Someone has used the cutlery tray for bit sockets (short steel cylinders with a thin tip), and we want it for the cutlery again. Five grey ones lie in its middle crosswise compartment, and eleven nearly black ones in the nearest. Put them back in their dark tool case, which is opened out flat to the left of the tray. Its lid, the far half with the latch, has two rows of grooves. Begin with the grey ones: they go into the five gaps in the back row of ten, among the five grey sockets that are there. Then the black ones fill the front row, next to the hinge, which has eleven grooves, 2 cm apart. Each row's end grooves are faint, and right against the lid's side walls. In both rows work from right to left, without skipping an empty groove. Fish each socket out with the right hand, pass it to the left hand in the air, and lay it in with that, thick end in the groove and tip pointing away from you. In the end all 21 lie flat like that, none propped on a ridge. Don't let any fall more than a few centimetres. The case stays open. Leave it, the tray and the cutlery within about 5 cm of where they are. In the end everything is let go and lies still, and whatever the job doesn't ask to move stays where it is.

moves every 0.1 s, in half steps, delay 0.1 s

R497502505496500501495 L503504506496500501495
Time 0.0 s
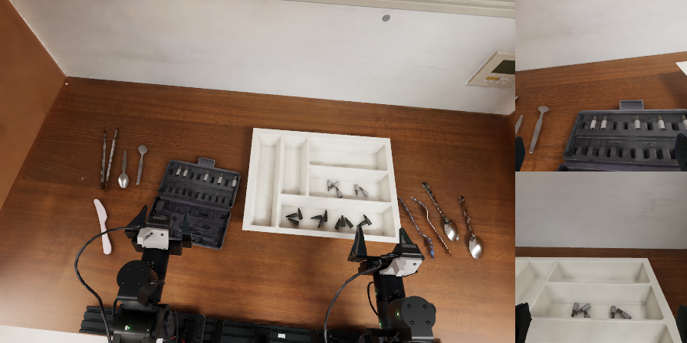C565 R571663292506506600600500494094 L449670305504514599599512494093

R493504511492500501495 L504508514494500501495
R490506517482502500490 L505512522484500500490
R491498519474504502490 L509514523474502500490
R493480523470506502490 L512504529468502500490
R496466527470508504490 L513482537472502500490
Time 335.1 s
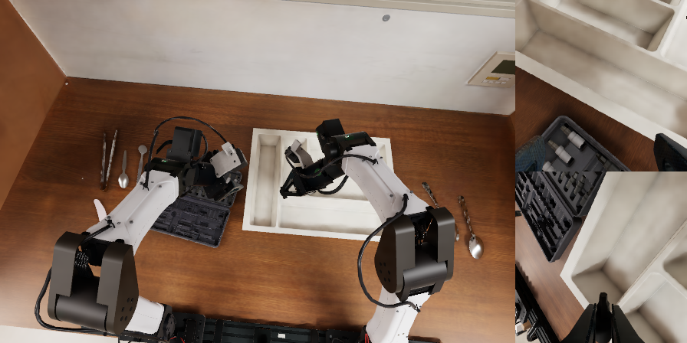C565 R519683321433573488566566536011 L491681331564572527539500408068

R485464524491522523500 L559462474515532478500
R485466522493520521500 L556466478515530480500
R488472518491518519500 L554470481515528480500
R491480509488516516500 L550476479510524483500
R495486505489514512500 L544484480506520487500
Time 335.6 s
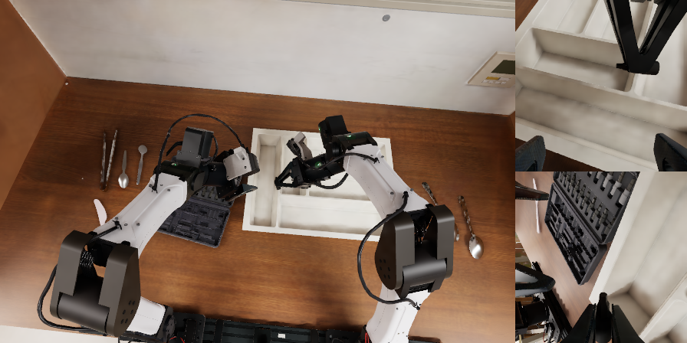C565 R515679326422563493559577525011 L501677329575562523523508403068

R496490503491512509500 L538490481504516487500
R498494500491510507500 L534494483503514490500
R500494500493508505500 L524498485499512492500
R498496498495506505500 L524498487497510494500
R498500498496504503500 L527500490497508494500
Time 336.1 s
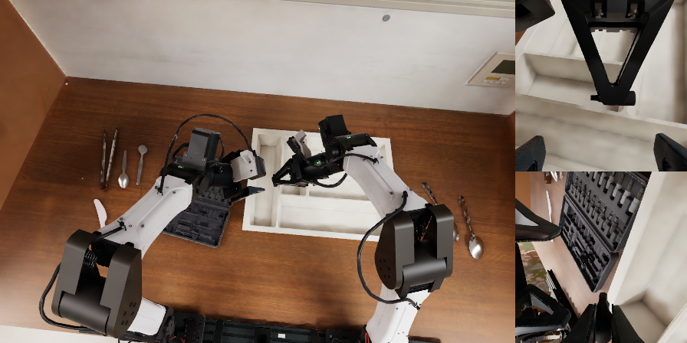C565 R513678327419558494556581518011 L505675328579558520517511402068

R496502499 L529498492499508494500
R496502499 L525498493497506494500
R496500499 L519498493495504495500
R498496498 L513498494495504495500
R500494498 L511498494495502495500
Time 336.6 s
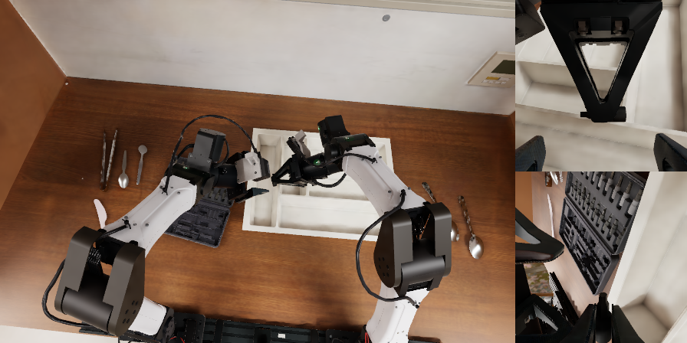C565 R513679328418557494556581516011 L508676327580557519515512402068

R499494496 L511498494495502497500
R499494496 L511498492495504497500
R499496496 L509500493495504497500
R499494496 L506498497
R500490498 L504496497
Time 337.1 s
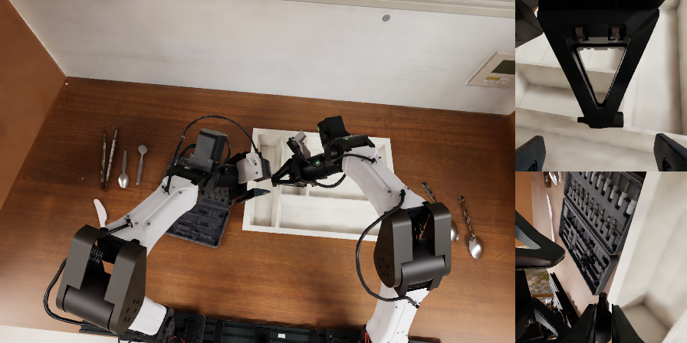C565 R513680327418557494556582515011 L509676327581556518514511402068

R500490498 L504494499
R500488500 L502494502
R500488500 L500496502
R500488500 L501496504
R500488500 L501494504
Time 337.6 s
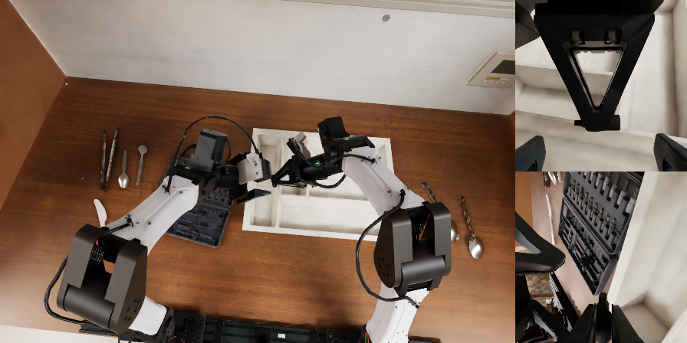C565 R513680327418557494556582515011 L510676326581556516513510401068

R500492500 L501496504
L501494504
L501494504
L501496504
hold
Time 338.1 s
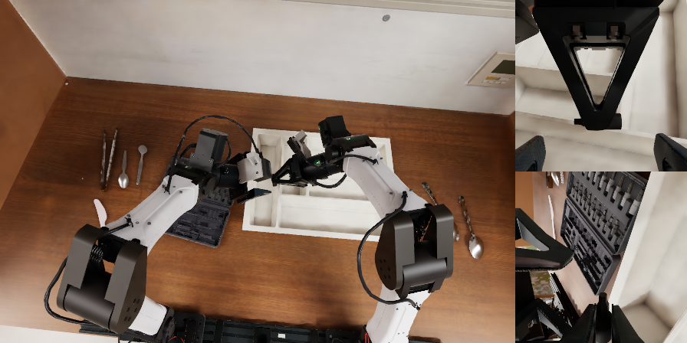C565 R513678327418557495556582516011 L510675326581556517513510401068

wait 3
L506508501
L513514504502500500500
L515514504
L512514502
L510514503500500502500
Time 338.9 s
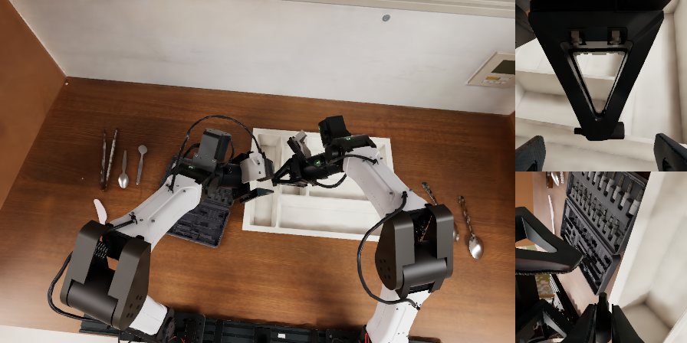C565 R513678327418557495556582516011 L512676327582555516512511401068

L510516503
L511516505
L511510507
L509508507
L507508507
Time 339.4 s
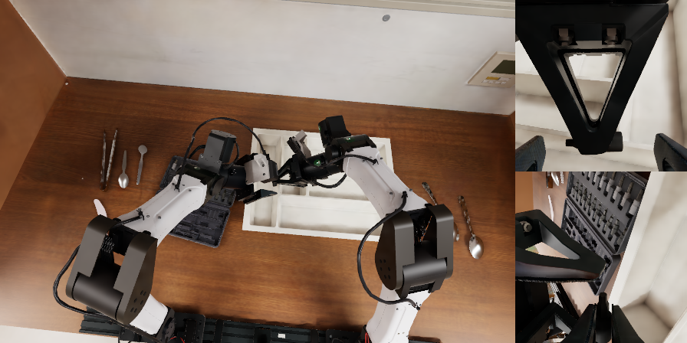C565 R513678327418557495556582516011 L514679327582555515511510401068

L505506507
L503502506
L501500506
L501500506
L501500506
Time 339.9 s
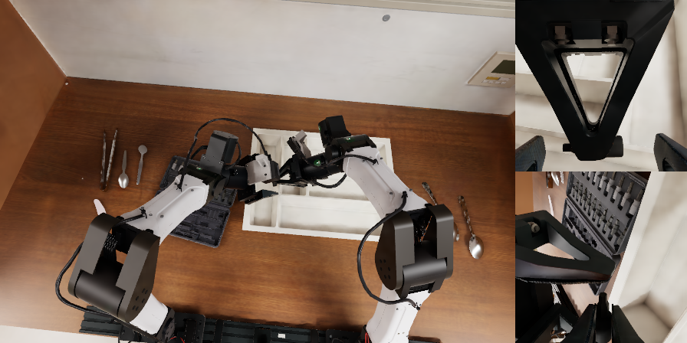C565 R513678327418557495556581516011 L515679327582556515511510401068

L501500504
hold
hold
hold
hold
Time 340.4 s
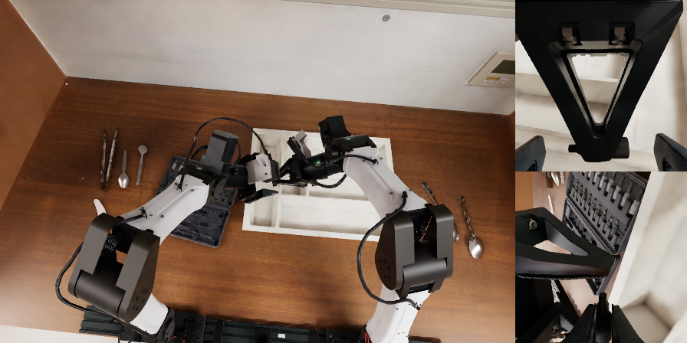C565 R513678327418557495556581516011 L515679328581556516512511401068

hold
L500500500500500500495
L500500500500500500495
L500500500500500500490
L500500500500500500490
L500500500500500500490
L500500500500500500490
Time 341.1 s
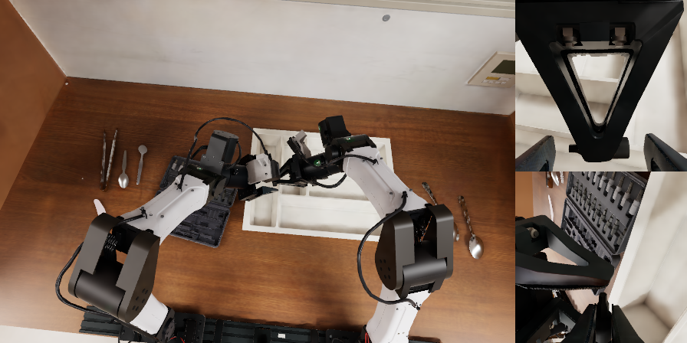C565 R513679327418557495556581516011 L515679328581556517512511401054

L500500500500500500490
L500500500500500500490
L500500500500500500490
L500500500500500500490
L500500500500500500490
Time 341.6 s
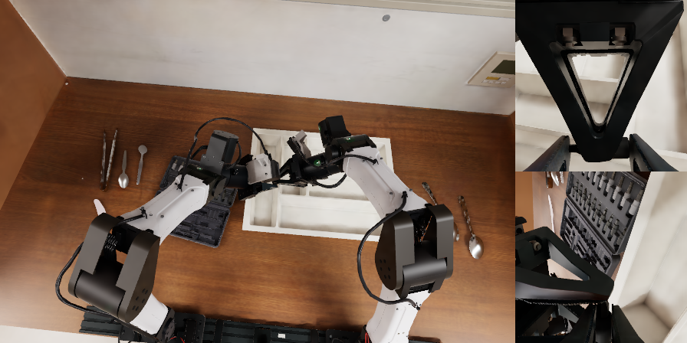C565 R513679327418557495556581516011 L515679328581556517512511401036

L500500498500500500490
L500500498500500500495
L500500500500500500495
L500500498500500500495
L500500500500500500505
